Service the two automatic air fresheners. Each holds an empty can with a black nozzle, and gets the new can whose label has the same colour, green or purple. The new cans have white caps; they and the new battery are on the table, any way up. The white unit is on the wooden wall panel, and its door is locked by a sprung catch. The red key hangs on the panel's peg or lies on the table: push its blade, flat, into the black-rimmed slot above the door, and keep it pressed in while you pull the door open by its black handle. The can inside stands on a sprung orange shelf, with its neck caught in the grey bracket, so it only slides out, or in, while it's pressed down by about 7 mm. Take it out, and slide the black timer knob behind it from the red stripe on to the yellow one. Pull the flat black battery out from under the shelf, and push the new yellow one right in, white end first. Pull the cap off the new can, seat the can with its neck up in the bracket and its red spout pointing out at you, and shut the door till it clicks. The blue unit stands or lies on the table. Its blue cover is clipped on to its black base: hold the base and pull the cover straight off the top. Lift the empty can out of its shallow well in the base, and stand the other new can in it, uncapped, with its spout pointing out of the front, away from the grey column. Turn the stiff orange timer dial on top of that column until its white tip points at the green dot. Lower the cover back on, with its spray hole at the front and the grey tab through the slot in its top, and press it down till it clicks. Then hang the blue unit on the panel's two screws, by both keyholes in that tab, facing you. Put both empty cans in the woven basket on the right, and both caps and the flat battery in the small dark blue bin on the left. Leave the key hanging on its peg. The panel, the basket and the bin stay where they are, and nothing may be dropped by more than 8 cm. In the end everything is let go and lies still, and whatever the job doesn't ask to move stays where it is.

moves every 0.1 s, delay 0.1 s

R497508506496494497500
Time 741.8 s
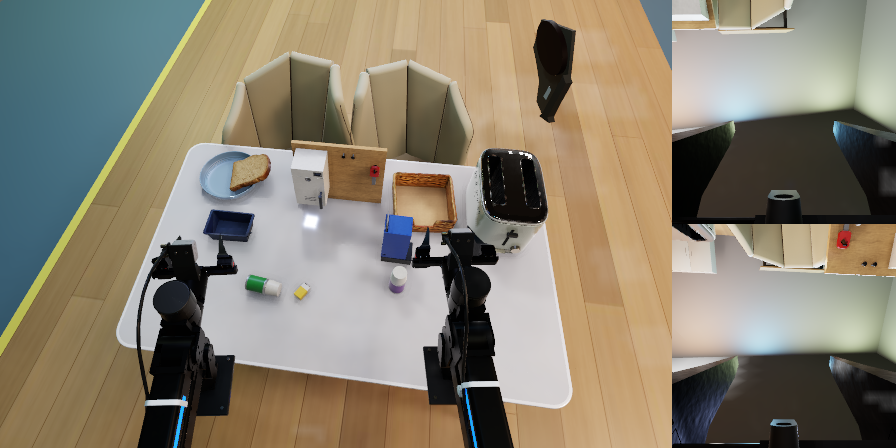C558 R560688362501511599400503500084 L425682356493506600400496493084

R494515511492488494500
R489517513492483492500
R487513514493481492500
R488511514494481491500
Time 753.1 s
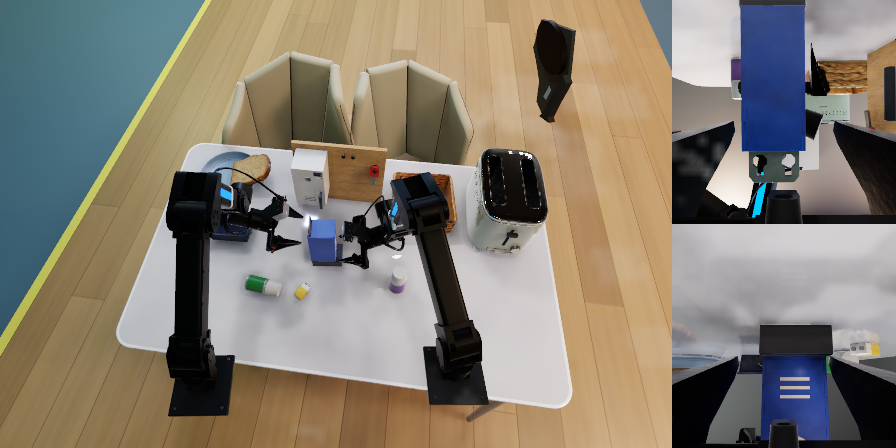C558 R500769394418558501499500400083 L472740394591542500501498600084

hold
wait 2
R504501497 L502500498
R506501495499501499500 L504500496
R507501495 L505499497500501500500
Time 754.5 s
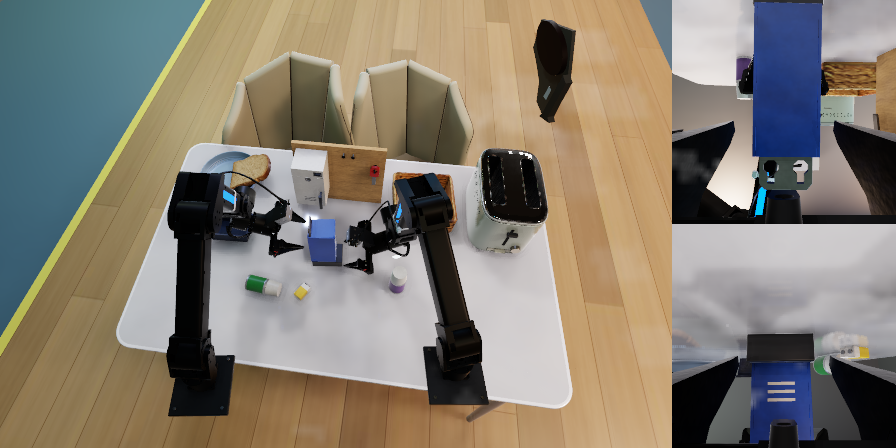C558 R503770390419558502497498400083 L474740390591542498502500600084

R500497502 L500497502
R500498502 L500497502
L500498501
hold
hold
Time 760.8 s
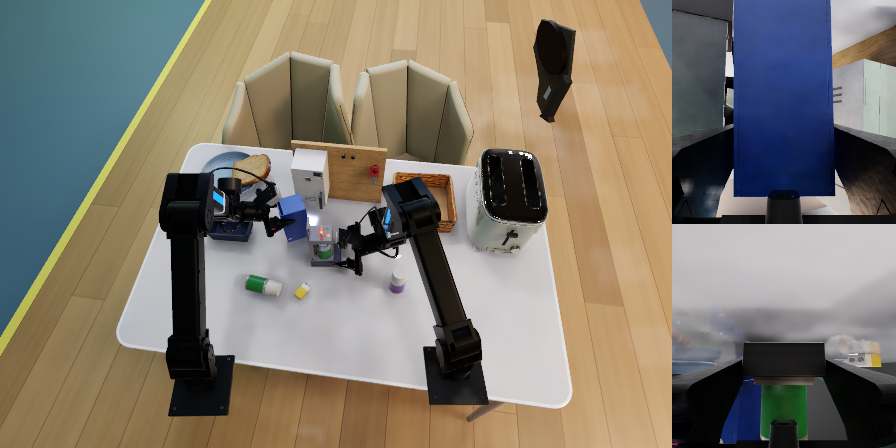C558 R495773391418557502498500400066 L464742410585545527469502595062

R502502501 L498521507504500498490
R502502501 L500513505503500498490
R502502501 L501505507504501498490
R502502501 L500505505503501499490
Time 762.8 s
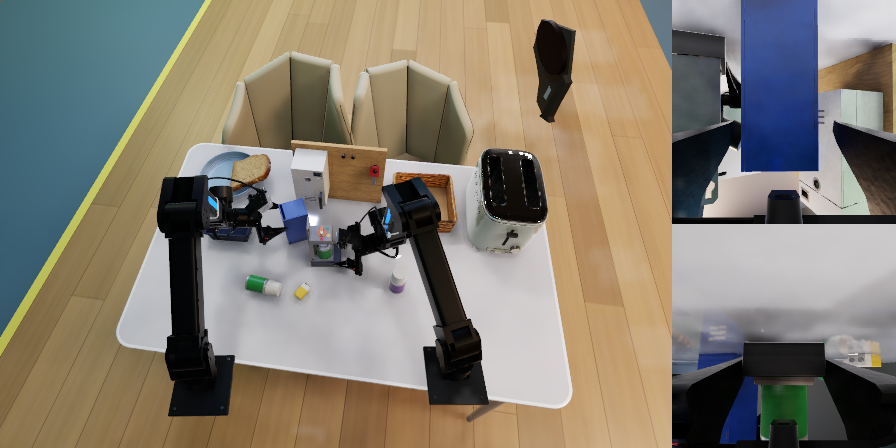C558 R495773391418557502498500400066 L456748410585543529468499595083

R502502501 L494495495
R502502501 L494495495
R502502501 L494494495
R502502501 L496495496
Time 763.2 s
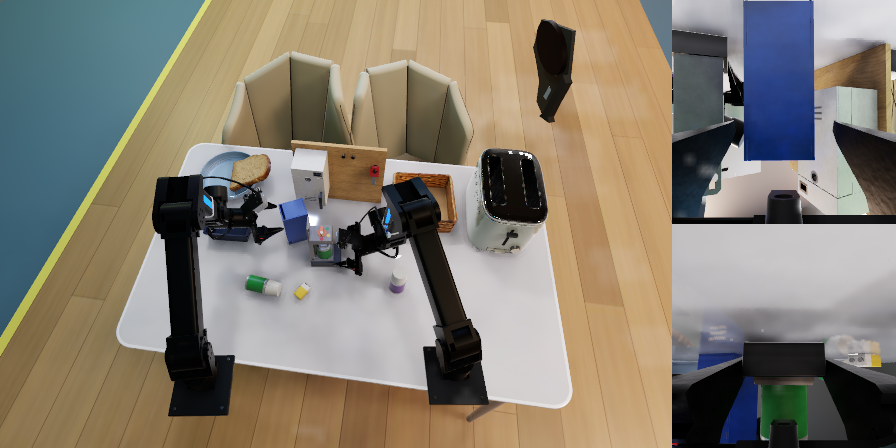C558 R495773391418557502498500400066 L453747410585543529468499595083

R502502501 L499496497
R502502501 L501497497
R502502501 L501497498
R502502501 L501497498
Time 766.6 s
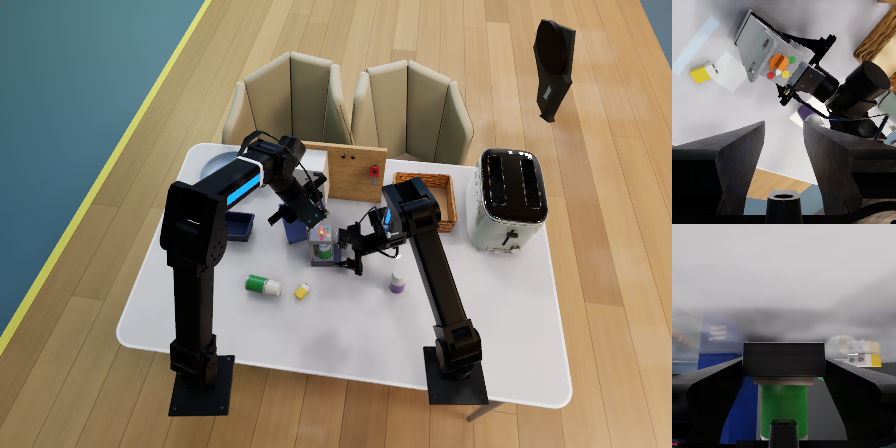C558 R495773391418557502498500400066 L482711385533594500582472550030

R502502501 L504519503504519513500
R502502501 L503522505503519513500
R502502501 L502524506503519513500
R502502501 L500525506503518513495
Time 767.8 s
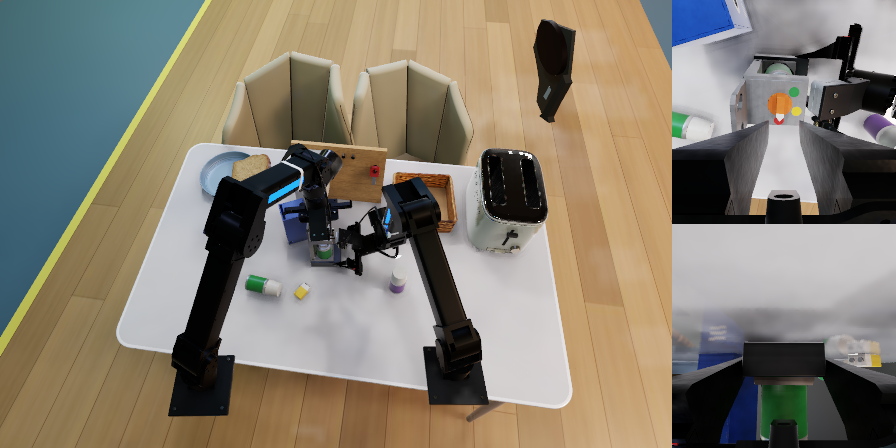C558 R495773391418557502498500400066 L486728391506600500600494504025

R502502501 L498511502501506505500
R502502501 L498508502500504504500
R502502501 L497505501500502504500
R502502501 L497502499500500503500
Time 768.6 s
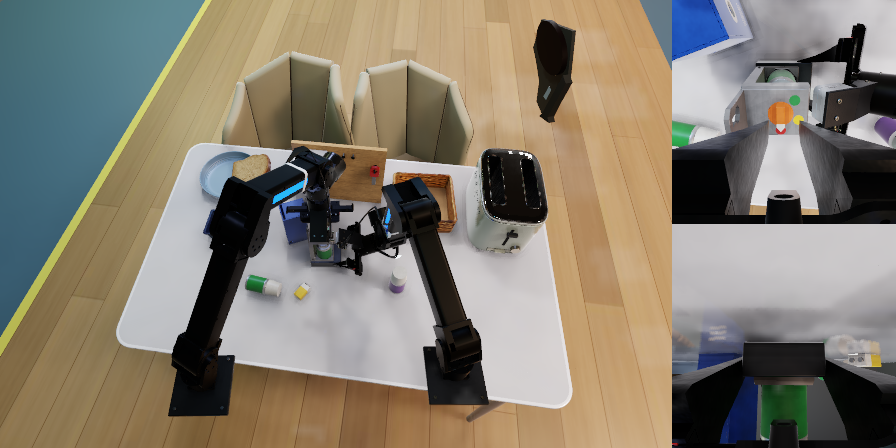C558 R495773391418557502498500400066 L486730392502600502600498498025

R502502501 L498502499
R502502501 L499501499
R502502501
R502502501
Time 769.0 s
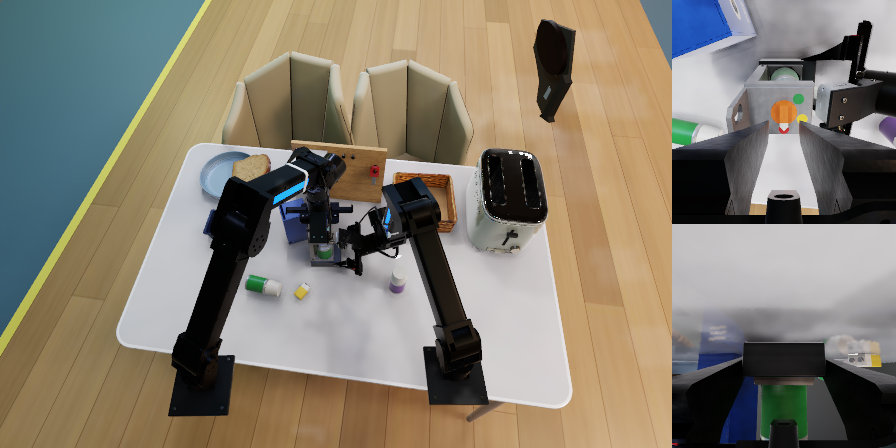C558 R495773391418557502498500400066 L485731391501600501600499499025

R502502501
R502502501 L500505500
R502502501 L500509500
R502502501 L500511501
R502502501 L500509501
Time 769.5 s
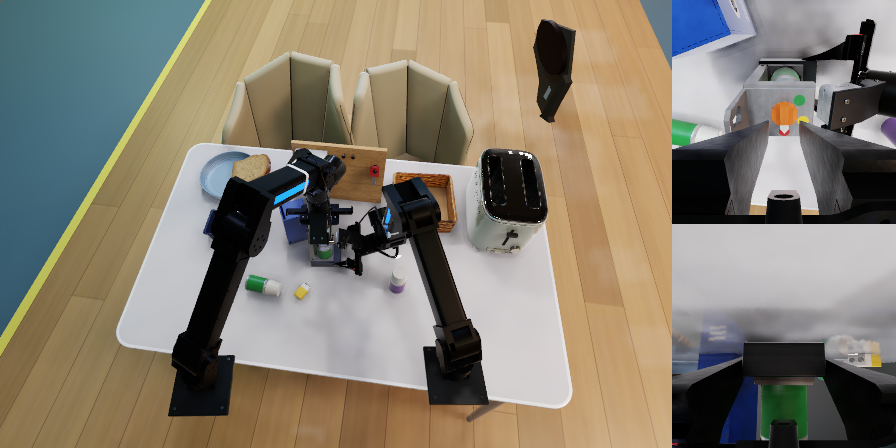C558 R495773391418557502498500400066 L485733391501600501600499499025

R502502501 L501508501500501500500
R502502501 L500505501
R502502501 L501504501
R502502501 L501503502
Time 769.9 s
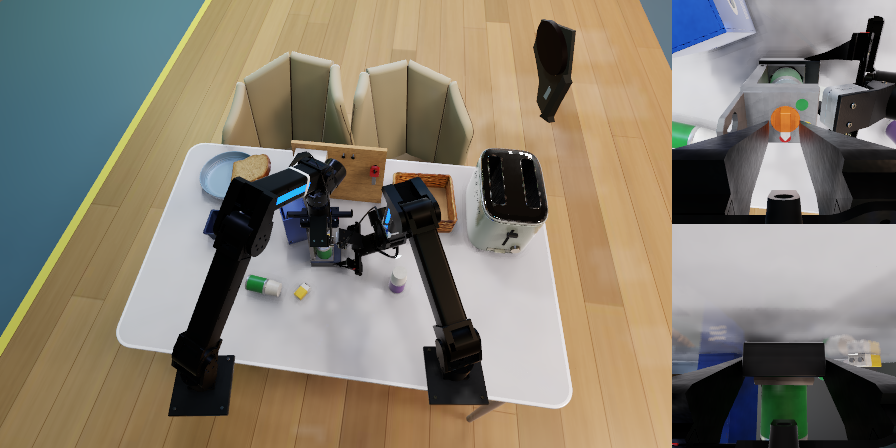C558 R495773391418557502498500400066 L485736391500600500600500499025

R502502501 L501503502501501499474
R502502501 L501502501501501499474
R502502501 L500501501501501500489
R502502501 L500500501500501500493
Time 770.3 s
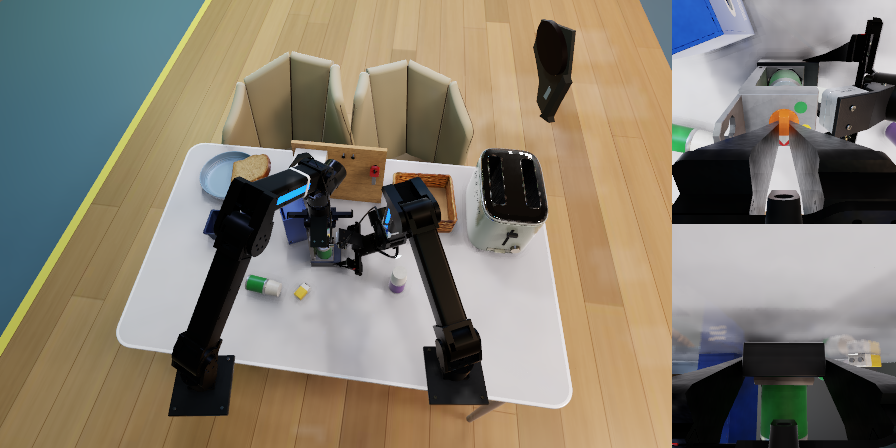C558 R495773391418557502498500400066 L485736391501600500600499499008

R502502501 L500500501500501500492
R502502501 L500500501501501500492
R502502501 L500500500500482499492
R502502501 L500500500500463499492
R502502501 L500500500500451499492
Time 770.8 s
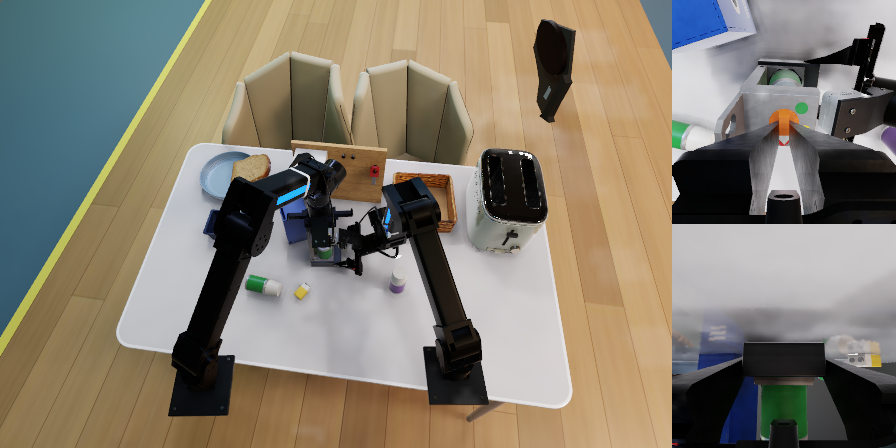C558 R495773391418557502498500400066 L485736391501600501599499517008

R502502501 L500500500500448499492
R502502501 L500500499499447499492
R502502501 L500500499499447499492
R502502501 L500500500500446499492
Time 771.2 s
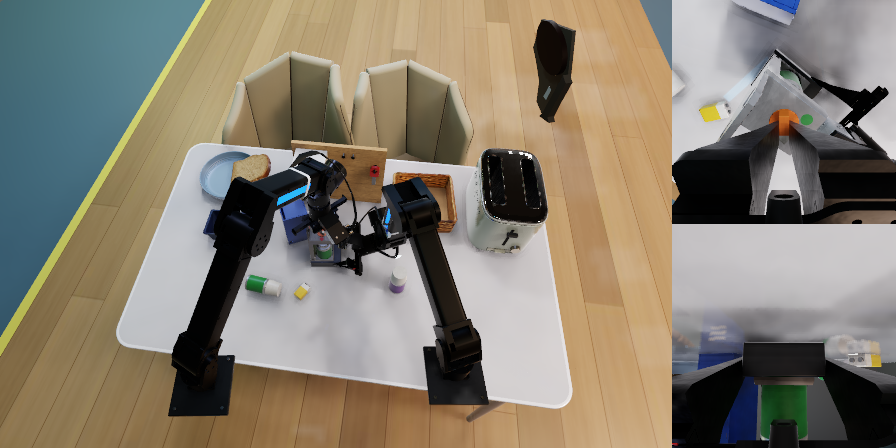C558 R495773391418557502498500400066 L485736390500600501569499572008

R502502501 L500500500500446499492
R502502501 L500500500500447499492
R502502501 L501500501500447498492
R502502501 L501500501499446498492
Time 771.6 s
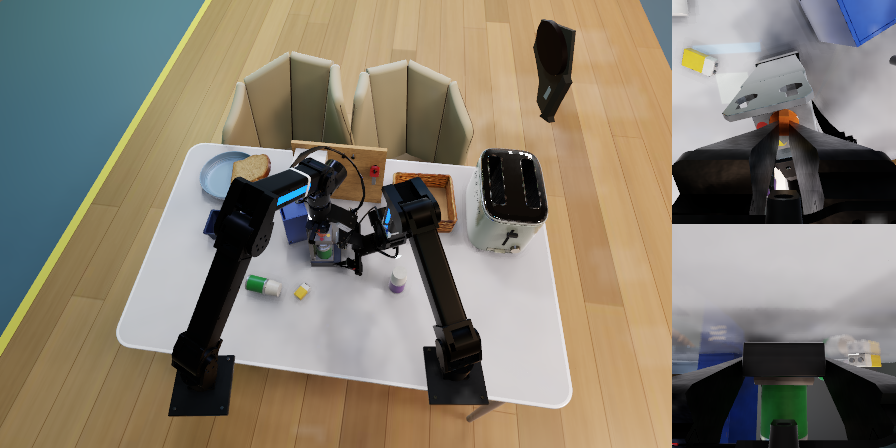C558 R495773391418557502498500400066 L486736390500600502511498599008

R502502501 L500500500499446498492
R502502501 L501500500499447498493
R502502501 L501500500499447498492
R502502501 L501500500500461499492
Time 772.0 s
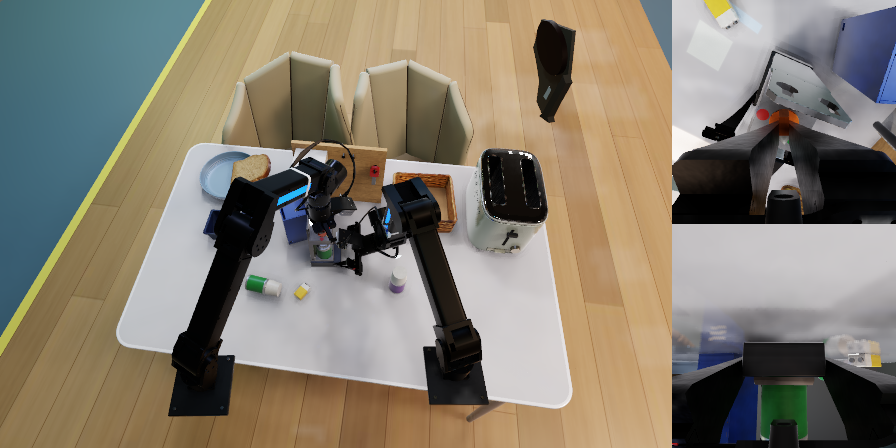C558 R495773391418557502498500400066 L487736390499600502449498586008

R502502501 L502500500500476499492
R502502501 L501500500500488499492
R502502501 L500500500500494499492
R502502501
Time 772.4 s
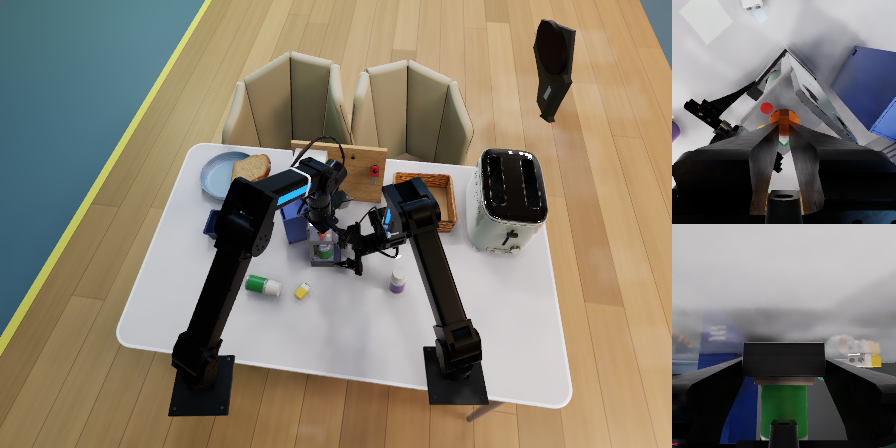C558 R495773391418557502498500400066 L487736390499600502432498574008

R502502501
R502502501
R502502501
R502502501
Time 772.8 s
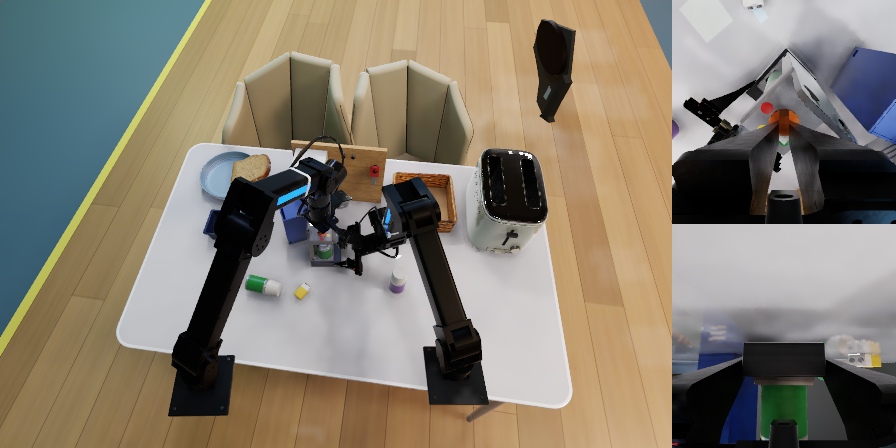C558 R495773391418557502498500400066 L487736390500600502432498573008

R502502501
R502502501 L501500500500500500514
R502502501 L501500500500500500514
R502502501 L500500500500500500511
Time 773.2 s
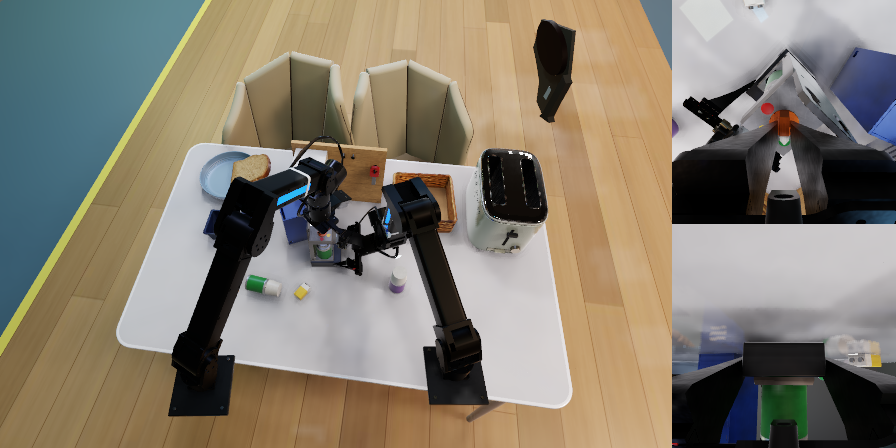C558 R495773391418557502498500400066 L487736390501600501431500573019

R502502501
R502502501 L499500502
R502502501
R501502501
R502502501500501499515 L499490501
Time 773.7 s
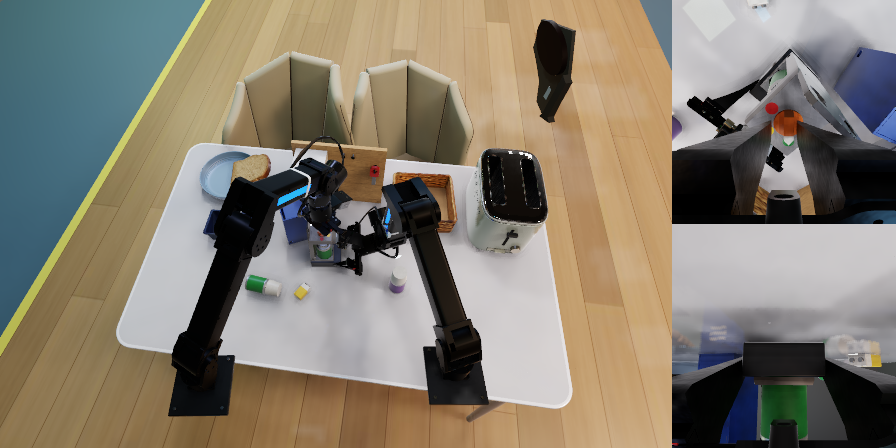C558 R495773391418557502498500400066 L488736390500600501431499573021

R502502501499501499515 L499480501
R501501500499500500512 L498467500
R491493495500496506500 L498459500
R491493494500496505500 L498466500
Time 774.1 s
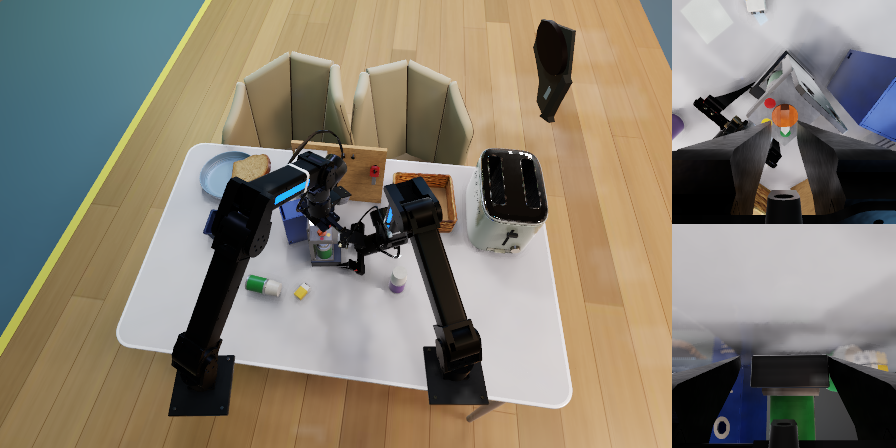C558 R498776393422562505493499400079 L486727390499600502431498572021

R492493496500497505500 L485478497501501497500
R494493497500497504500 L472485495502502495500
R496495498500498503500 L470485498503502494500
R493490499500499505500 L472494501505503494500
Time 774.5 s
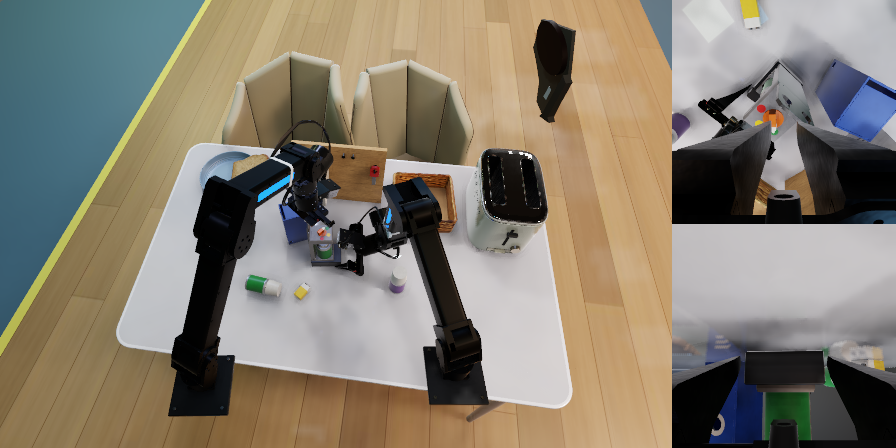C558 R497775391420559503495499400079 L476721389501600503431499572021

R490485500501499506500 L473504499505503494500
R488482500501499507500 L475507499504503494500
R491486502501500505500 L485502502504502495500
R491484502500500505493 L498497503503502496500
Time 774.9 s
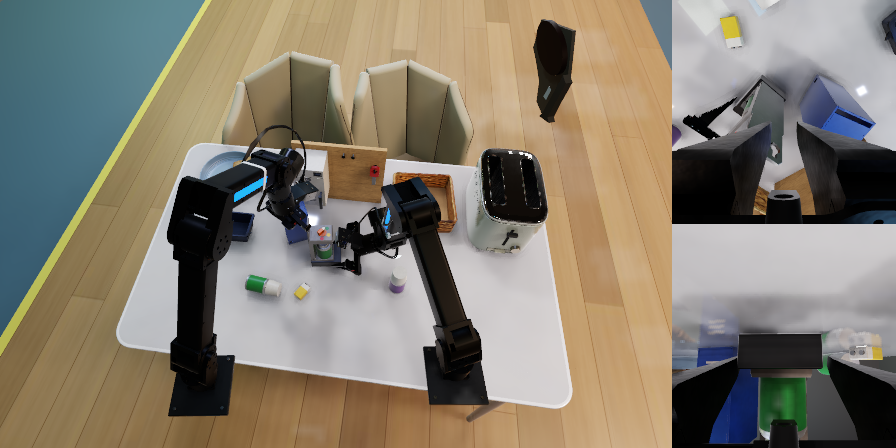C558 R493771391416554502497500400079 L464723388505600506431499573021

R490483501499500506493 L506496502502502497500
R488481502500500507500 L506496501501502497500
R492487502500500505500 L505496501501502497500
R494489502500500504495 L505496501501501497500
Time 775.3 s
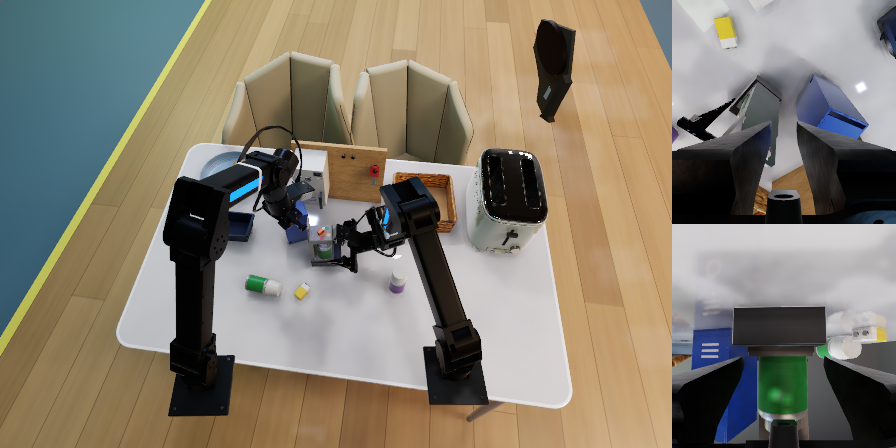C558 R490766391412548502498499400073 L465723388506600507432499574021

R494489501500500503495 L505496501501501498500
R494488502501500503500 L503497501
R494489502501500503500 L502499500
R495490501500501503500 L502499500
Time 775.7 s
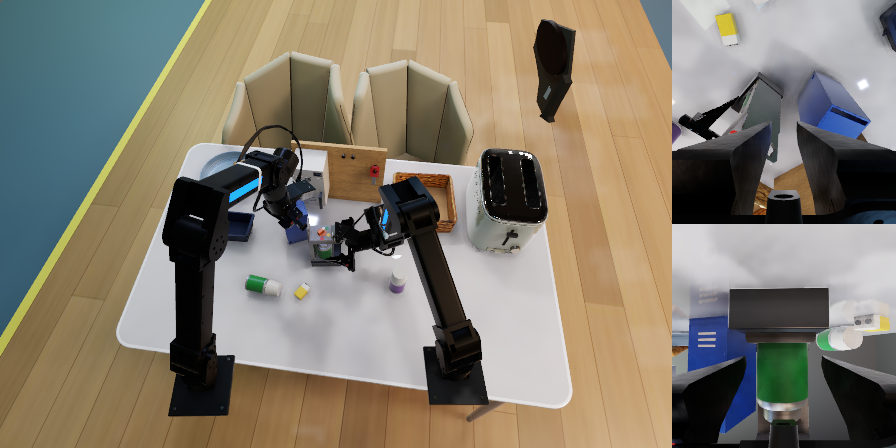C558 R489764391411545502498499400069 L465723388507599507433500574021

R495490501500501503500
R494490502500500503500
R496492502
R498494502
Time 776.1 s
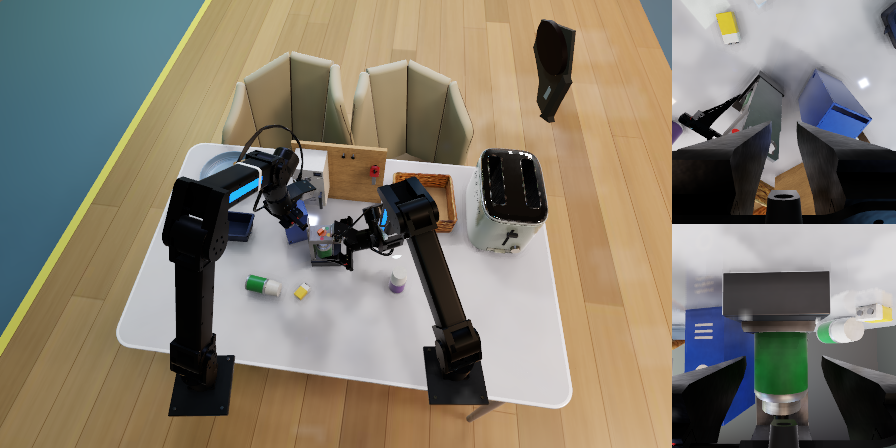C558 R487762391410543502498499400069 L466722388508599508433500574021

R499496503
R499496503
R499496502
R499497502
R500498501
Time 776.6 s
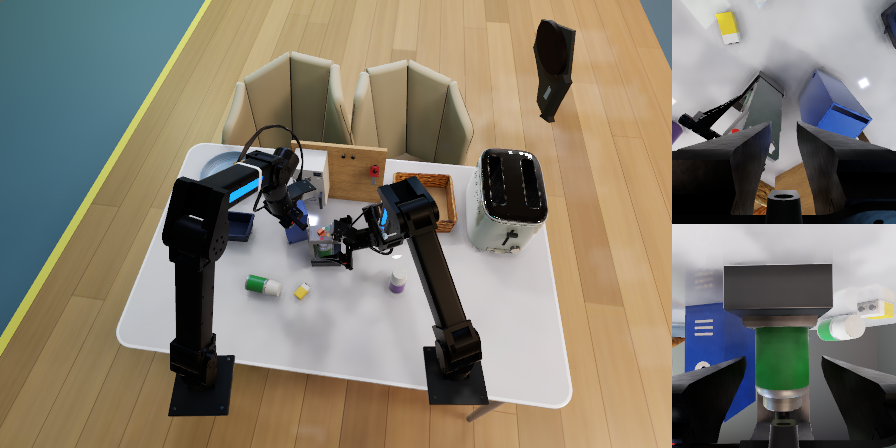C558 R487761391409542502498499400069 L466722388508599508433500574021

hold
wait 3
R498500500500499500500
R495499501500498500500
R496499501500498500460
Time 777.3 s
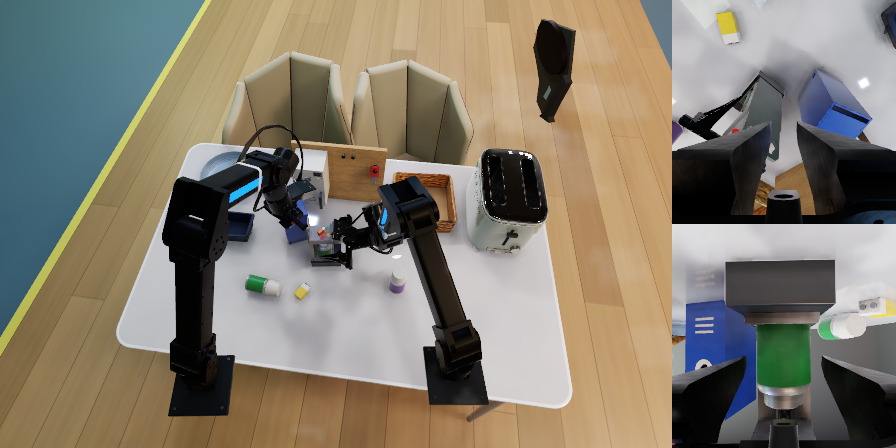C558 R486760392409542501498499400069 L466722388508599508433500574021

R498501499500499500460
R500502499500499500460
R501502500501500500460
R500502500501500500460
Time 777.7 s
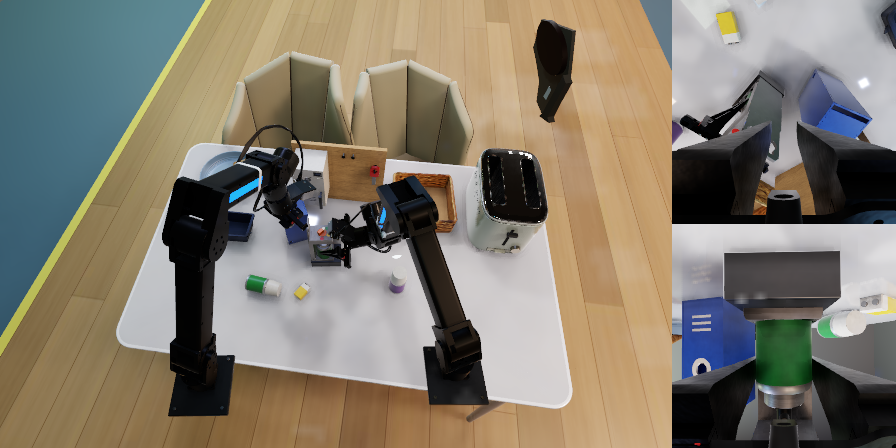C558 R485760392409542500499498400047 L466722388508599508433500574021

R500501500501500500460
R500498500
R501496500
R501493500
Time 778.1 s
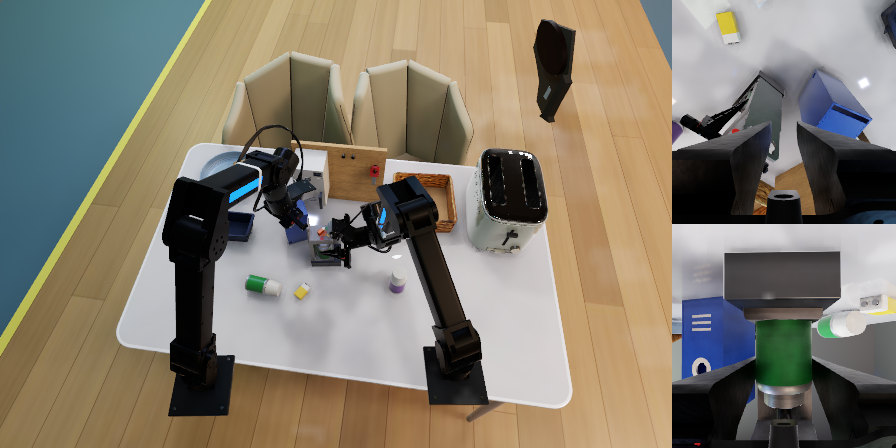C558 R485760391409542500499499400047 L466722388508599508433500574021

R500491501
R499493501500500498490
R498496501500500496490
R499498501500500497490
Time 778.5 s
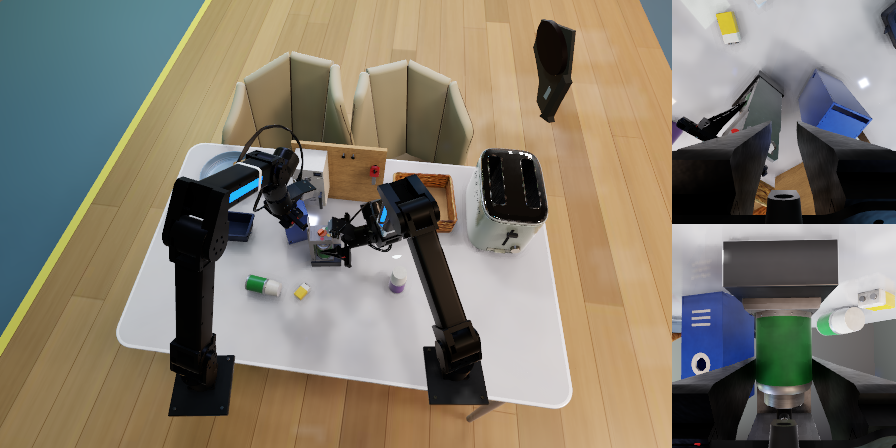C558 R486758391410543500499498400047 L466722388508599508433500574021

R498498501
R499498501
R499498501
R499498502
R499498501
R499498501
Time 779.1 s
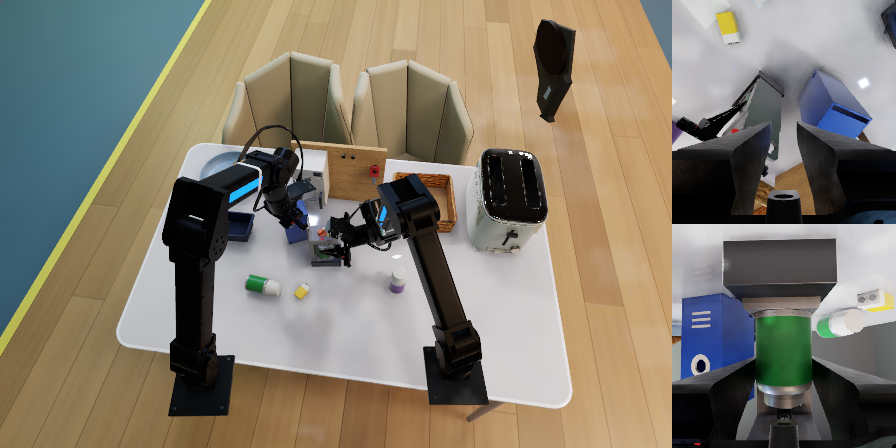C558 R485758391411545500499498400047 L466722388508599508433500574021

R500498501
hold
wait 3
R500499500500500499490 L497506487499506504510
R500499500500500497490 L495512473498513508510
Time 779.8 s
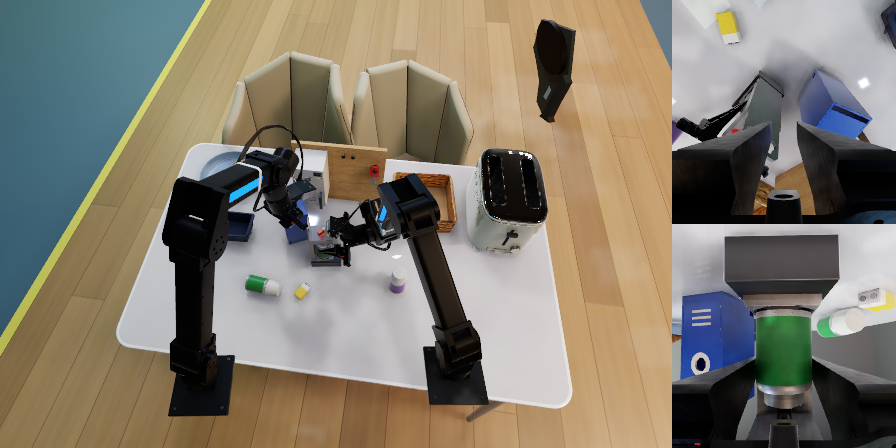C558 R485758391411545500499498400047 L465723387507599508434499575026

L496510476498511507505
R503501500 L495511478499512508509
R506501500500500498490 L494514474499515510509
R505500500 L495511481498511508505
